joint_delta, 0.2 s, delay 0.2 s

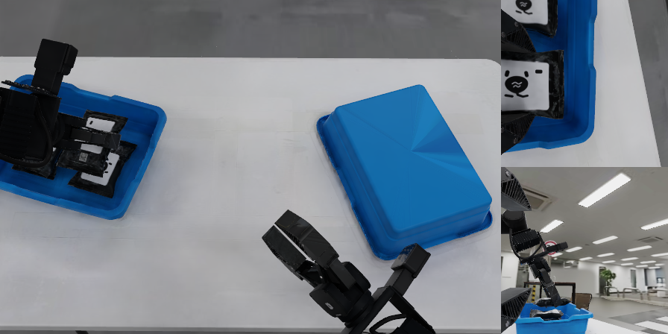R joints 17 -35 21 -111 -109 18 27, 378 -37 210, 64 74 21, 13 16 -98, 90. L joints -49 46 -42 -84 80 67 23, 569 279 101, 45 -14 -88, -24 -97 4, 69. Camera 129 -21 845, 46 2 -89, 5 -100 0

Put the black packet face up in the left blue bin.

R502495497501496502503501 L497495492505488499504459
